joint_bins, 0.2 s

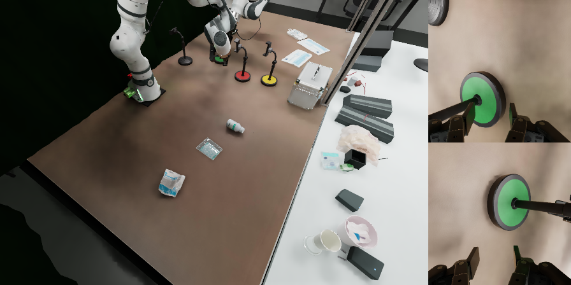R joints 26 26 32 -129 88 159 126, 266 8 70, -20 68 -71, -29 65 70, 49. L joints 47 65 -71 -160 117 151 58, 166 150 70, -4 -55 -83, 2 83 -55, 48. Camera 816 -1084 765, -29 49 -82, 85 52 1

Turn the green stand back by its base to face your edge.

128 128 128 128 129 128 126 140 127 126 128 128 127 130 128 140
